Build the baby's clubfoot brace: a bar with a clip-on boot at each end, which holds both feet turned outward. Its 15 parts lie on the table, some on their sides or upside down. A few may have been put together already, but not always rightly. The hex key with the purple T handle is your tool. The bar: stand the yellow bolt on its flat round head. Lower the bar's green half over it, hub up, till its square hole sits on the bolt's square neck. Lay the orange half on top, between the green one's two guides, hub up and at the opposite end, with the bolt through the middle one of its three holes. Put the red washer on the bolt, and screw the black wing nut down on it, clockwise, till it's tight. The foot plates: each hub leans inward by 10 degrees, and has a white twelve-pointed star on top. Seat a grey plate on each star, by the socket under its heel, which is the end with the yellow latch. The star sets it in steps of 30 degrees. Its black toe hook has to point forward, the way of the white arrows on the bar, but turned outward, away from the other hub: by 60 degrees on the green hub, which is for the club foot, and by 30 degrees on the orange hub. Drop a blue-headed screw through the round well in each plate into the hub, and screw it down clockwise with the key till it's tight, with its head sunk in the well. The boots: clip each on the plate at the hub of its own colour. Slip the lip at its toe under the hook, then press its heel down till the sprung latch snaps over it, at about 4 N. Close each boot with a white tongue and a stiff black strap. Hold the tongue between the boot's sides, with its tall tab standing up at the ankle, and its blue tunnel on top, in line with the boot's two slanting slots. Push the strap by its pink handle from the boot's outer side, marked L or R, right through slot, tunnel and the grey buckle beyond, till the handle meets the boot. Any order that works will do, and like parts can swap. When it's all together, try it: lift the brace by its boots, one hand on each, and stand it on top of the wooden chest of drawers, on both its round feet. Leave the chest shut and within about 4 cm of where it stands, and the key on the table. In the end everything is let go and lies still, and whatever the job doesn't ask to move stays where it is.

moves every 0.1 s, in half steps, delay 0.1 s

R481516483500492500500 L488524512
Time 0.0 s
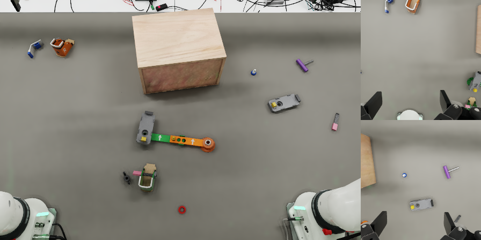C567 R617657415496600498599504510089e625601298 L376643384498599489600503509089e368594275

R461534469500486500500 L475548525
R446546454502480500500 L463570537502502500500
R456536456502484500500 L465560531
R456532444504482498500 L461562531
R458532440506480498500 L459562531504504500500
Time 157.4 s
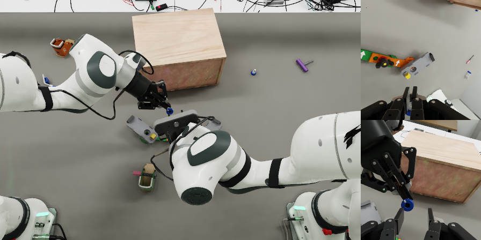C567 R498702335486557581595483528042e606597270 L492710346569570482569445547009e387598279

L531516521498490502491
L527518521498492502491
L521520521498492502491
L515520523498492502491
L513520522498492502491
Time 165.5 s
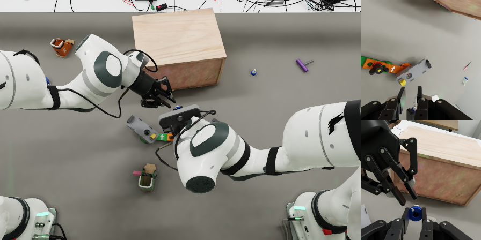C567 R500708343485556582594484529023e603598273 L494712350569571485567445550023e389600282

R486498500 L514496489
R486500500 L512496490
R486500500 L510496494
R488500502 L506496500
R490502502 L506496500
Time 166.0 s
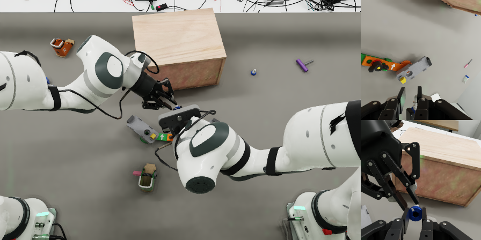C567 R499708343484556582594484529023e603598273 L496712349569571484568445550023e389600282

R490502502 L504498500
R492504502
R498498486 L490490504
R505492470 L478480507
R515500463488504498490 L458474509
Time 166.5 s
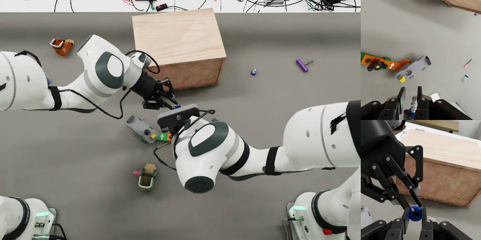C567 R498707342483555582594485530023e603598273 L496711349569570484567446550023e389600282

R529508463478508495490 L438472508
R545522472468510493490 L416472503
R553532480460512493490 L400476496
R560542488454514492490 L390478488506502504500
R566550492452514492490 L386480484506504504500
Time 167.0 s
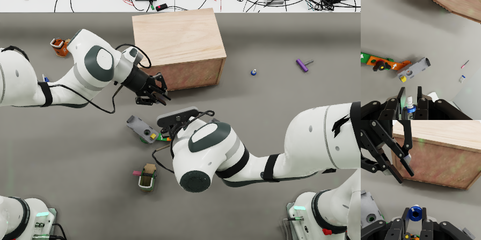C567 R502713336491571570596487525023e604598273 L487708352570569484566446553023e386598280

R566552492450514490490 L413484481506504502500
R566554490450514490490 L439488482506504502500
R565554486452516490490 L461492483506504502500
R561556486452516492490 L473494483506504502500
R559560484452516490490 L474494487504506502500
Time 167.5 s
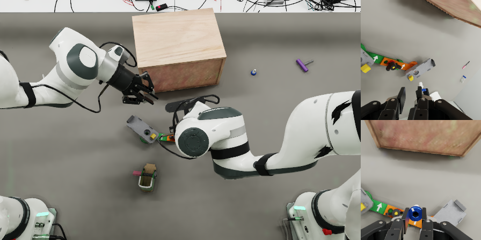C567 R512723334503590544598488518023e604598276 L479707351570569484566446553023e381596276

R555564486452516490490 L476494487504504502500
R540550491466512493490 L476494489504504502500
R536548493470512491490 L480494493
R532542491470512491490 L488494496
R530538491470510491490 L494498498
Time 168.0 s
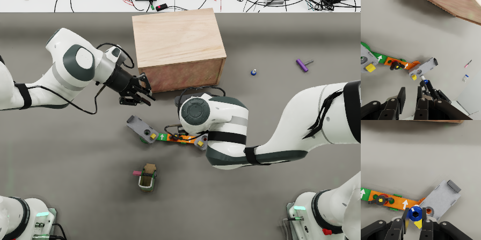C567 R519732332510597521598487513023e603599279 L476706349569570484567445550023e380595274

R522528497476508493490
R520524499480506493490 L502504502
R518522497480506493490 L504504504
R518520495482506493490 L504502504
R518520495482506493490 L504502504
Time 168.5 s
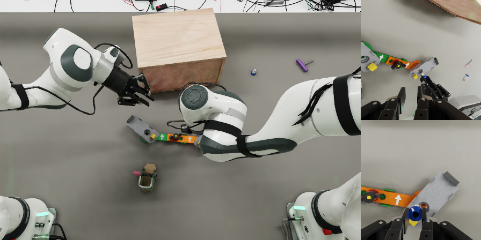C567 R523736332514599509598485510023e601601282 L476706349569571484567445550023e380595273

R518520495482506493490 L504502504
R516518493482506493490 L504502504
R516518495482506493490 L504502504
R510512494486504496490 L504502504
R508508496490502498490 L504502504
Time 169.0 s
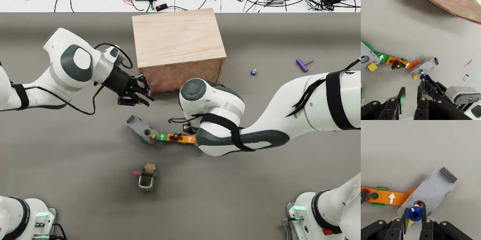C567 R525739331517599501598483508023e599602285 L476706349569571484567445550023e380595273

R506504494492500498490 L504502504
R506502494494500498490 L504502504
R506500492494500498490 L504502504
R506500492494500500490 L504504504
R504500494 L502504502
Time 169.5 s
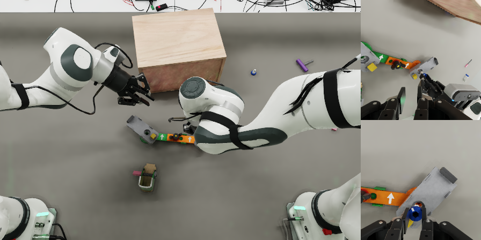C567 R525740331518598500598482508023e598603285 L476706349569570484567445550023e380595273

hold
hold
hold
hold
hold
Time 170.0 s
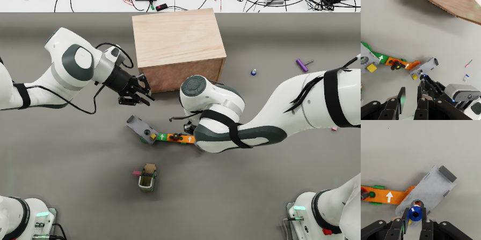C567 R526740331518598498598483509023e598603286 L476707350569570484567446550023e380595274

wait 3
R502506500
R504512498
R504518496
R506522496
R504522496
R504520498
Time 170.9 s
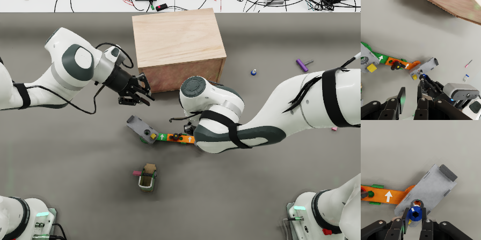C567 R526741330518598497598482509023e598603286 L476707350569570484567446550023e380595274

R502518500
R500516500
R500514502
R502514502
R502514502
